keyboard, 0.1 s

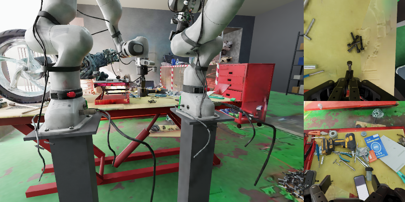R 190 -150 1108, -12 89 44, 98 2 22, 90. L -66 155 1022, 0 100 0, 16 0 -99, 5. Camera 233, 0 22 98, 100 0 0

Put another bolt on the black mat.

L> a7 r21 s3 j1 x4
